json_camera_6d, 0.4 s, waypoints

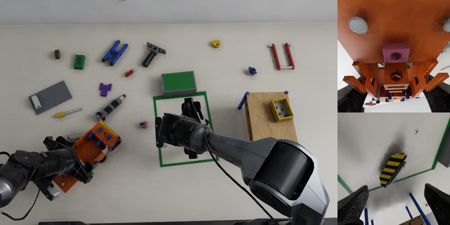R 83 45 840, 33 4 94, -7 -100 6, 94. L -240 122 801, 32 1 95, -75 -61 26, 80. Camera 850, 0 -41 -91
{"right": {"position": [0.083, 0.045, 0.840], "rotation": [-0.940, 0.085, 0.331, -0.067, -0.996, 0.064], "gripper": 0.094}, "left": {"position": [-0.240, 0.122, 0.801], "rotation": [-0.580, 0.792, 0.189, -0.749, -0.610, 0.259], "gripper": 0.080}}

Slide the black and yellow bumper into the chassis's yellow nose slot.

{"right": {"position": [0.076, 0.053, 0.845], "rotation": [-0.843, 0.427, 0.327, -0.417, -0.903, 0.105], "gripper": 0.094}, "left": {"position": [-0.240, 0.122, 0.801], "rotation": [-0.580, 0.792, 0.189, -0.749, -0.610, 0.259], "gripper": 0.038}}
